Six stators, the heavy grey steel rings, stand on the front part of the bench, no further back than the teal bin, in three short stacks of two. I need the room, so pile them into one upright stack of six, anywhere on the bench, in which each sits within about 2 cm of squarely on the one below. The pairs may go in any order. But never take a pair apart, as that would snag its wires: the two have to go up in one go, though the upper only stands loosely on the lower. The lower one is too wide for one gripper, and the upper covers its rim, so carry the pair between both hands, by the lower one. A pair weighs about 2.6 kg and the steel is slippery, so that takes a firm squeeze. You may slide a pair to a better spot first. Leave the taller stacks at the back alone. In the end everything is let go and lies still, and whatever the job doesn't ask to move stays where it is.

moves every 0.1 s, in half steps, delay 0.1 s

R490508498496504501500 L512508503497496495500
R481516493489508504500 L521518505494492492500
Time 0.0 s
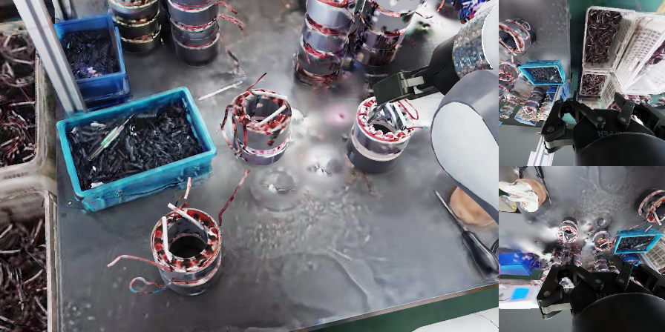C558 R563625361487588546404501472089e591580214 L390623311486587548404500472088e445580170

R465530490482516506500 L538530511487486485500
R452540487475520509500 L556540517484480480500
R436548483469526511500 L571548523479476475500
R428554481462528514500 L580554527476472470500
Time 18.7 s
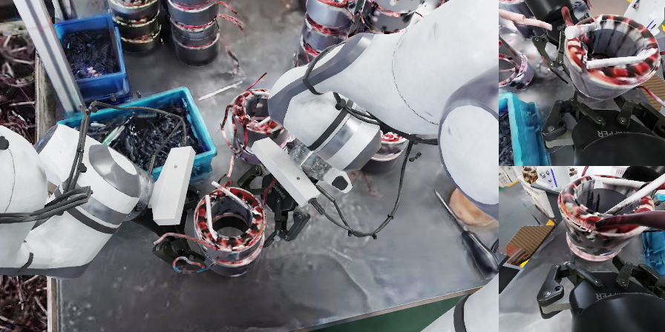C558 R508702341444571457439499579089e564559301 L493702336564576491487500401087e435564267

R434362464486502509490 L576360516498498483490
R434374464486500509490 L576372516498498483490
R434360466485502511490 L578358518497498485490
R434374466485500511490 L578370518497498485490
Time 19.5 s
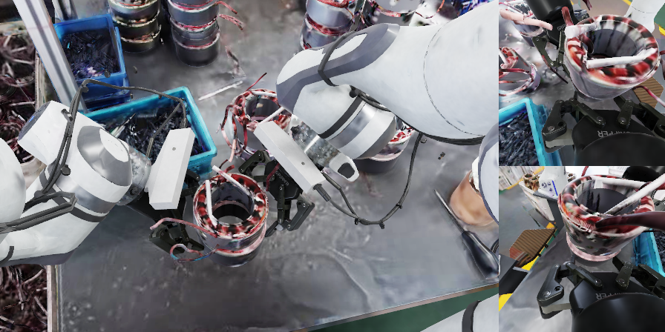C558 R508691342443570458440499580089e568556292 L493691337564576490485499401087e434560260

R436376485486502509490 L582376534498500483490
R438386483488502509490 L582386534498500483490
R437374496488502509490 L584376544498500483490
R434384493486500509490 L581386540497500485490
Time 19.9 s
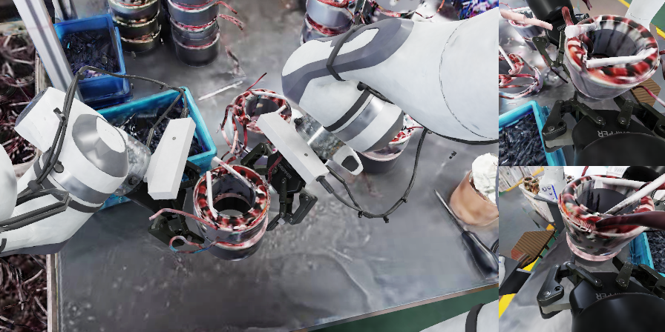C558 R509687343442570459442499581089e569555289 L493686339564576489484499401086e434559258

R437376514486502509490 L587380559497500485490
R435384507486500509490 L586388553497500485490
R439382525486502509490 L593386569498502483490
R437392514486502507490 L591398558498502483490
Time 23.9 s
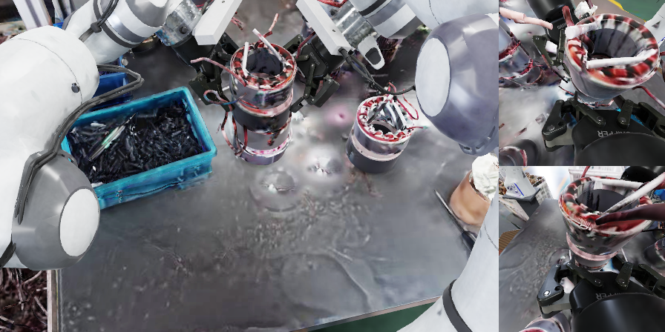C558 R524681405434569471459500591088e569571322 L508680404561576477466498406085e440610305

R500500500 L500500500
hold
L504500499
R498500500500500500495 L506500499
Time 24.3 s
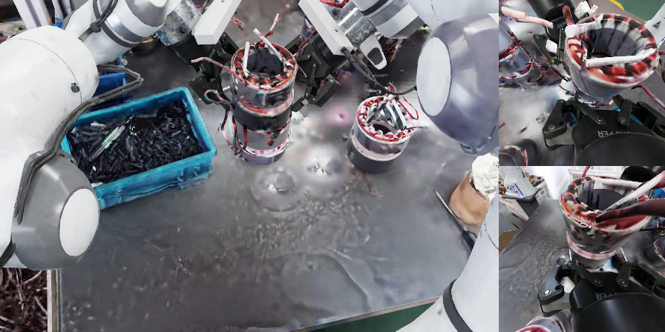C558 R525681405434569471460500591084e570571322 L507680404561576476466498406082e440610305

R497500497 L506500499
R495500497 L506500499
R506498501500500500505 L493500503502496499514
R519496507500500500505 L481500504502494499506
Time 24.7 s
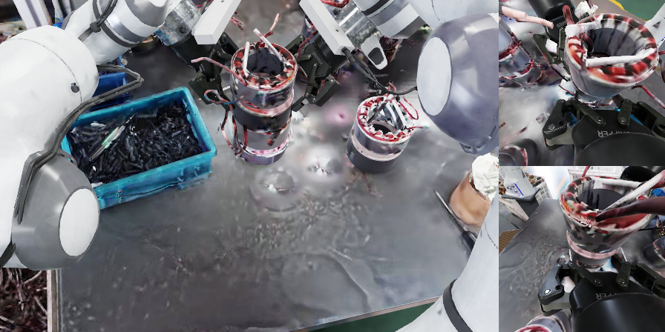C558 R525681406434569471460500591084e570571323 L507680404561576477466498406082e440609305

R535496508500498498505 L460502495506486501506
R553494510 L441500482509480504500
R577492512503496495500 L423494453511474507500
R597490508503494495500 L407486425512472511500
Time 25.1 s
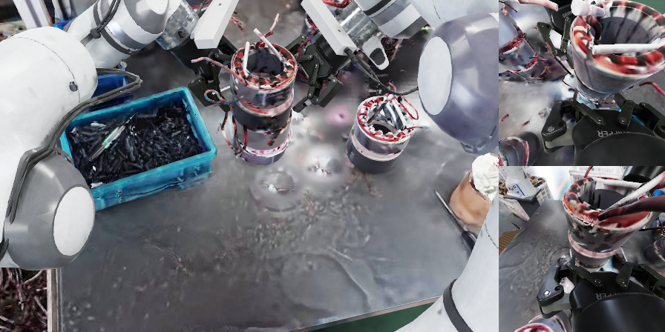C558 R527680405433568471459499591088e571571323 L505683407561578485475501403088e438603302

R595490508504492493500 L409484413510478511500
R603486506502490490500 L418488393508480510500
R612484506503488488500 L429494383508480508500
R616482507503488488500 L438500381508480508500
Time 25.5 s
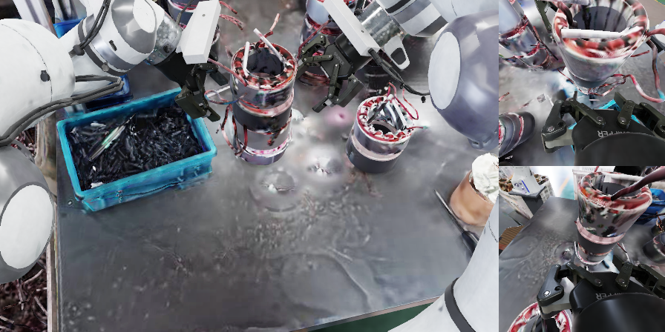C558 R538680405435569469456498590088e573571323 L497682398558581495487504401088e436586292

R623480508501488488500 L457506375507482506500
R626482507500488490500 L474506373505486503500
R625484509500488490500 L492504377506490501500
R621488510498488489500 L512508386504494499500
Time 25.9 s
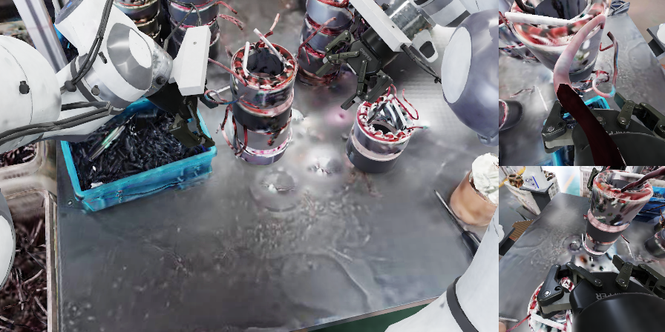C558 R552677404437570467452498588088e577572323 L496685383557582501496504400088e436574282

R619494511498488489500 L525510395503496497500
R612496512498486489500 L531512403
R608500513498486489500 L539514415503500495500
R606502512498488489500 L545516422502502492500
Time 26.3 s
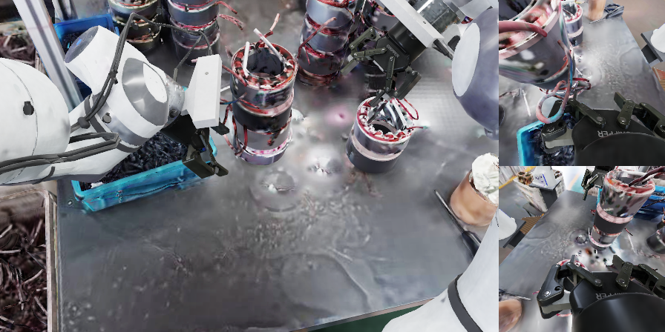C558 R564675404439571464447498585088e580573325 L503688370558581501498503400088e438570276

R602504512498488489500 L549516429502502492500
R600506511498488489500 L553520439502504492500
R598508511499490487500 L556522445502504492500
R594508512499490487500 L558526452502504492500
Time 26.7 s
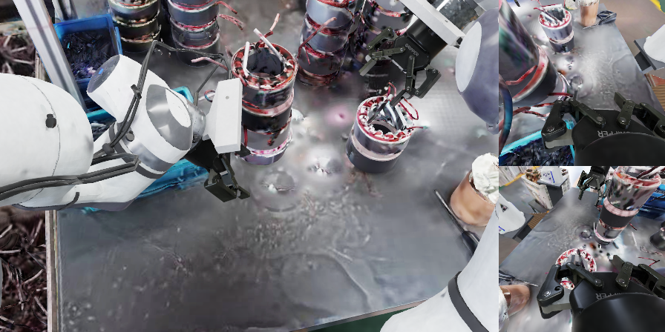C558 R573676405441571462444498583088e583576327 L514691361562578499497501400088e440569275

R590510509499490487500 L562534461502502490500
R588512508498490489500 L565540468502502490500
R585512507498490489500 L562542473502502492500
R570508506498492489500 L540530487503502495500
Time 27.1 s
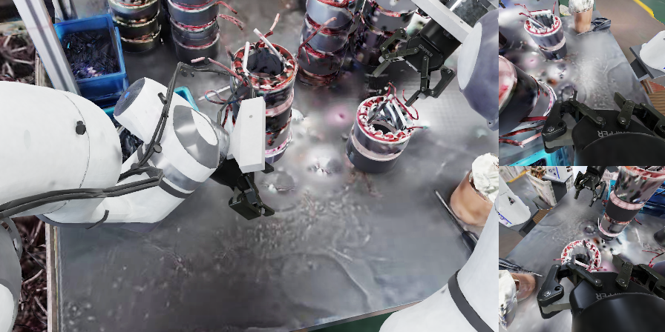C558 R581677405443572460441498581088e585578330 L525695354565576496496499400088e443571277

R564508507498492489500 L535524498505502495500
R560508506498494489500 L531518507506502493500
R558506505498494489500 L533516510506502493500
R559506503498494489500 L531516509506500493500
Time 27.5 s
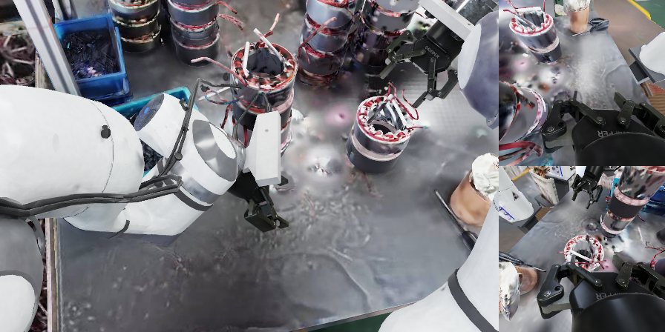C558 R584679406444572460440498580088e586580331 L531699351566575495495498400088e445574279

R555504503498494489500 L524514512506500493500
R553504502498494489500 L520512511505500495500
R551504502498496489500 L516510512505500495500
R551502502498496489500 L514508511507500496500
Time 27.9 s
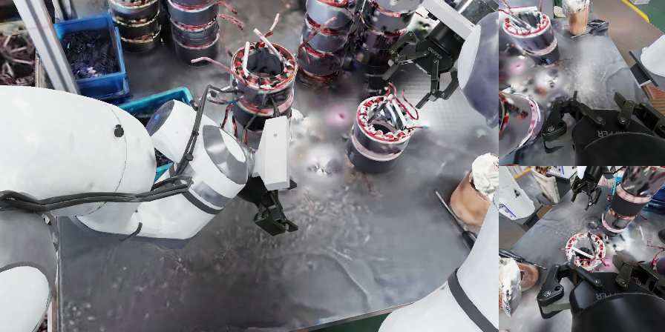C558 R585680406445573459439498579088e587581332 L535701351567574494495497400088e446576281

R551502502498496489500 L514508511507500496500
R552504504498496489500 L514508511507500496500
R551502504498496489500 L512506511507500496500
R549502503498496489500 L507504514507500496500
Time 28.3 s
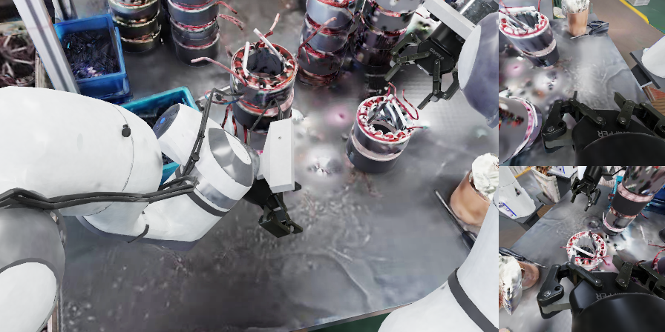C558 R587680406445573459438497579088e587581332 L538702350568573494495497400088e447577282

R547500503498496489500 L503502513507500497500
R545500502498496489500 L499500514507500497500
R543500502498496489500 L497500514507500497500
R543500502498496489500 L497500514507500497500
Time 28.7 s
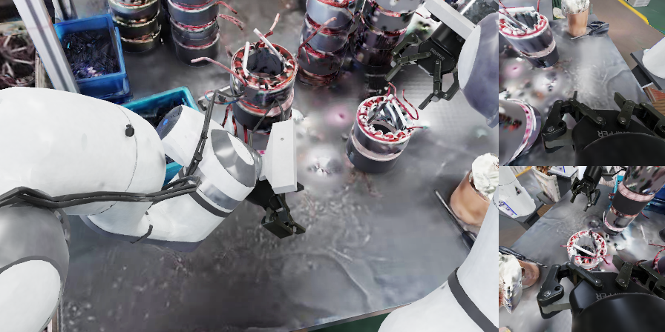C558 R588680406446573459438498578088e587582332 L538702350568573494495497400088e447577283

R536498502498498491500 L497500514507500497500
R524498504 L495500511
R512500503 L496500507
L497500505
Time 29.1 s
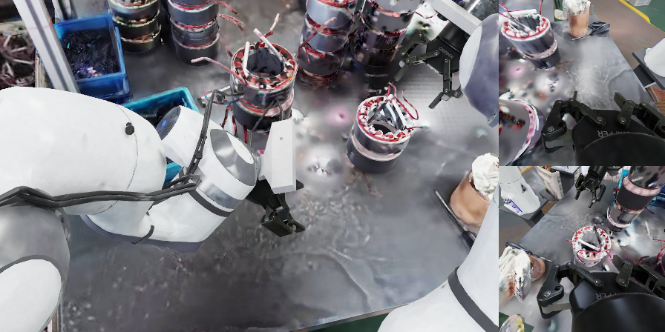C558 R593680406449575458437500578088e588582333 L538702352569573496495500400088e447578283

L497500503
R496500499
R496498499
R496498499
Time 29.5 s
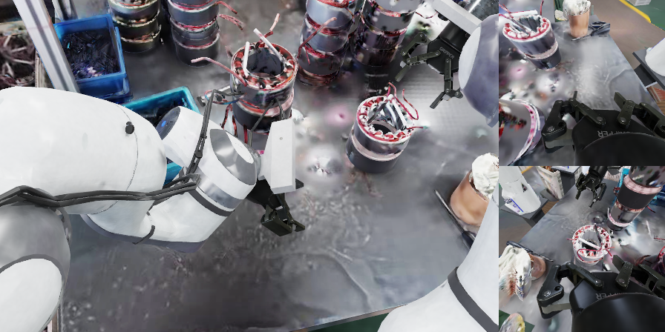C558 R593681406449575458437501577088e588583333 L538702352569572497495501400088e447578283

R496498499
R496498499
R496498499
R496498499
R496498499
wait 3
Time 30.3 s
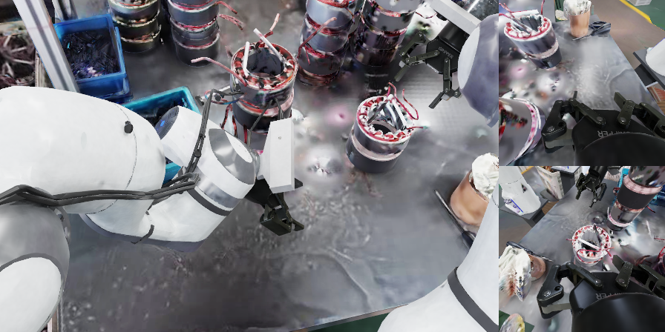C558 R592681406449575457437501578088e588583334 L538703352569572497495501400088e447578283

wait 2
R500516498
R500534500
R498564500
R496594499
R496586499
R491592496
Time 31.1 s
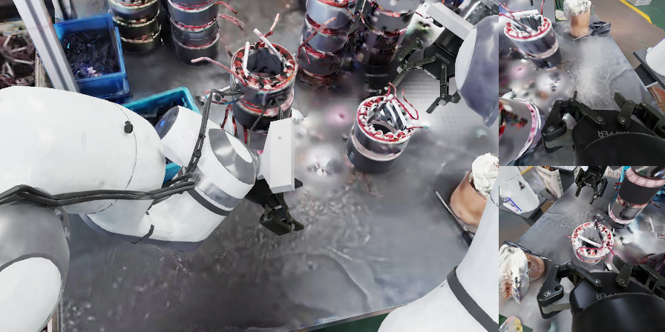C558 R592688406450575457438503578088e588585335 L538703352569572497495501400088e447578283

R489588495
R488584497505500505500
R490564498505498505500
R490558500507500506500
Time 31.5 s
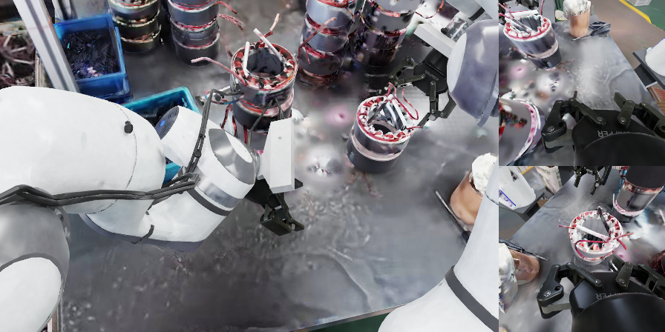C558 R591698404450574455438505578088e588588338 L538703352569572497495500400088e447578283

R489550502507500506500
R489548502509500506500
R487546501509500506500
R489542502509500506500
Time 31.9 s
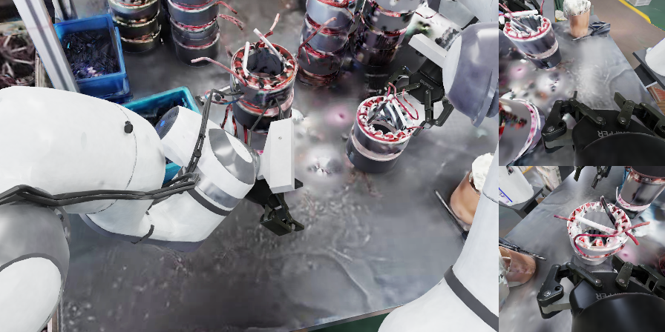C558 R591703404451575455437505578088e588590339 L538702352569572497495500400088e447578283

R487538501506500508500
R487536503506500508500
R489536504506500508500
R488538506509500506500
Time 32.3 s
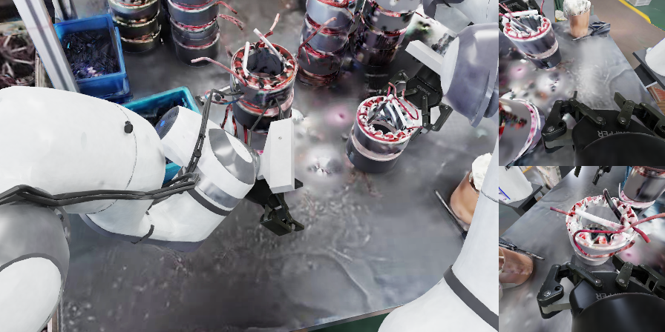C558 R591706403451575455437506577088e588591340 L538702352569572497495500400088e447578283

R488534506509502506500
R490526506509502506500
R488520506506502508500
R490516506506502508500
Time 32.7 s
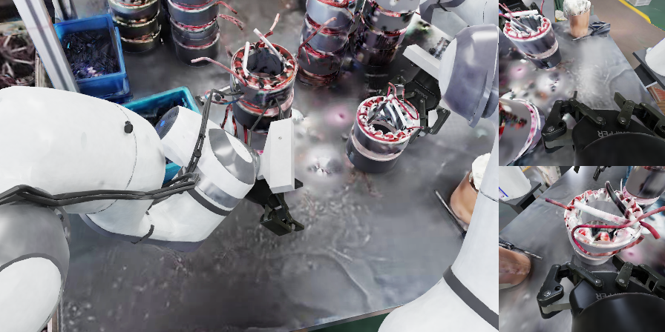C558 R591709403451575455437506577088e588592340 L538702352569572497495500400088e447578283

R490516506508502508500
R490516506508502508500
R493516504507502506500
R496512501
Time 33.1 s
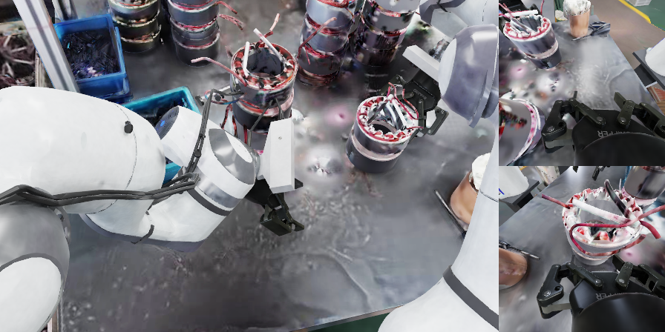C558 R589710404449575457437502578088e588592340 L538702352569572497495500400088e447578283

R500506500
hold
R502496500
R502496500
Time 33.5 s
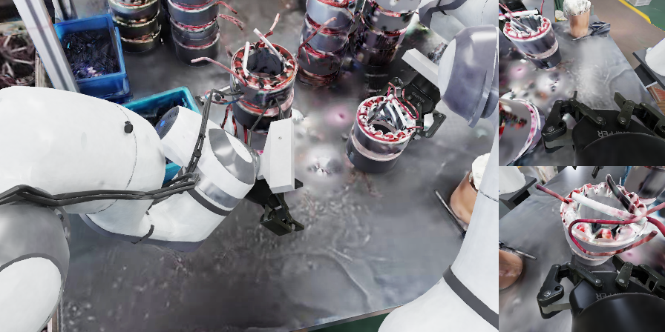C558 R589711404449575458438501578088e588592340 L538702352569572497495500400088e447578283

R502496500
R502496500
R502496500
R502496500
R500496500
R500496500
R500496500
R495496495
R490496489
R484496482
R479496477
R476498472
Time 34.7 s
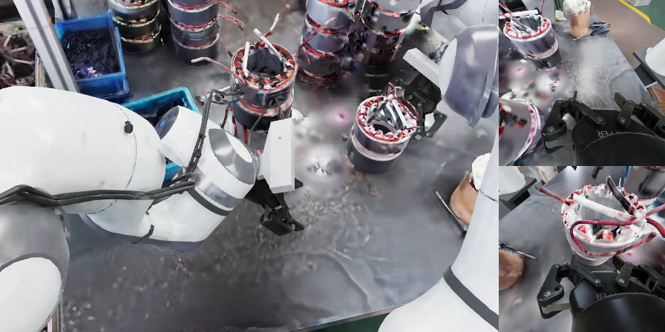C558 R589711403448575458438501578088e588592340 L538702352569572497495500400088e447578283

R472498469
R466496459498496501500
R462496450497496503500
R456496440495494503500
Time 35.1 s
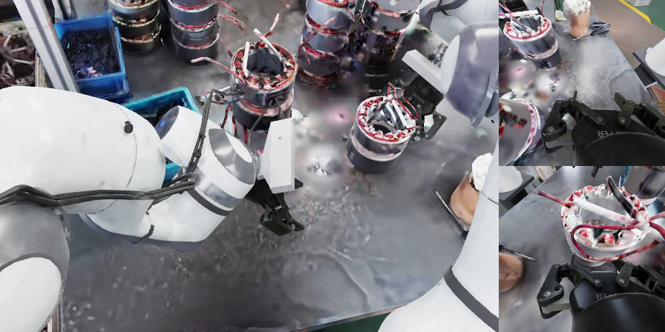C558 R588711402449576461439500579089e587589338 L538702352569572497495500400088e447578283

R452496433495494503500
R448496424493494504500
R445498419493494504500
R442498413493494504500
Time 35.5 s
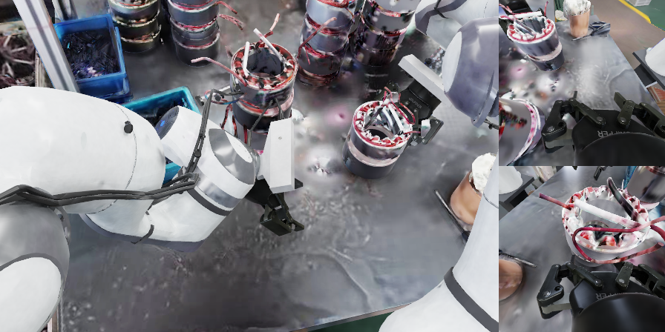C558 R585710398449576461438499579089e585585336 L538702352569572497495500400088e447578283

R439498410493494504500
R436498405493494504500
R435498402493494504500
R433498400495494503500
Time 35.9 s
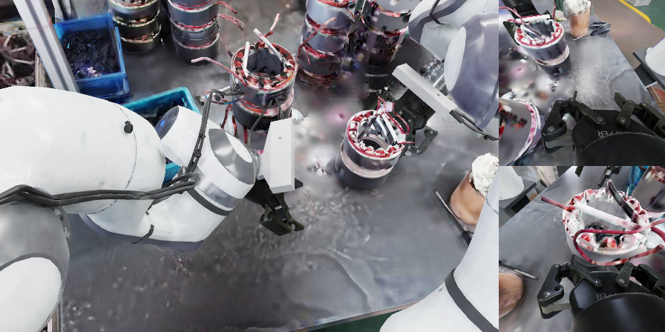C558 R580710390448576460438499578089e583581332 L538702352569572497495500400088e447578283

R433498398495494503500
R433496398493494504500
R433496398493492504500
R433498398493492504500
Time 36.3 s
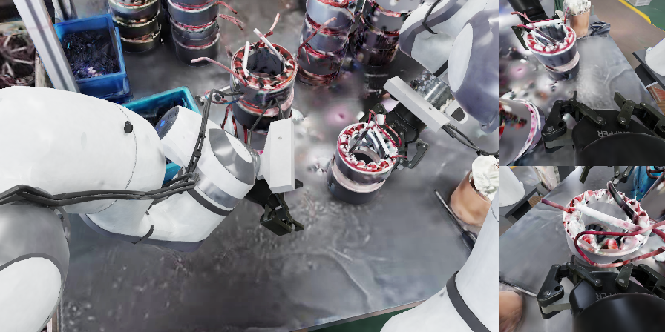C558 R574710381448575459437499578089e581576328 L538702352569572497495500400088e447578283

R435498402495492505500
R436498403495492503500
R437496401495492503500
R436496403495492503500
